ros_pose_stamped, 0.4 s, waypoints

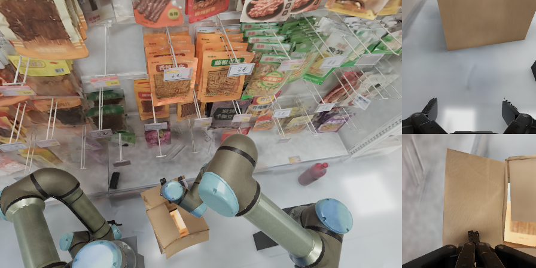R 303 160 318, 29 9 -95, -91 -28 -30, 0. L 177 432 56, 8 -66 -75, -100 -5 -7, 88. Camera -61 162 1539, 47 -17 -86, -19 -98 9
right_pose: {position: {x: 0.3026, y: 0.1603, z: 0.3177}, orientation: {x: -0.794, y: 0.588, z: -0.091, w: 0.123}}
right_gripper: {position: 0.0000}
left_pose: {position: {x: 0.1773, y: 0.4323, z: 0.0565}, orientation: {x: 0.667, y: -0.655, z: 0.279, w: 0.219}}
left_gripper: {position: 0.0876}

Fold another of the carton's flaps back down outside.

right_pose: {position: {x: 0.3156, y: 0.1646, z: 0.2946}, orientation: {x: -0.798, y: 0.591, z: -0.069, w: 0.096}}
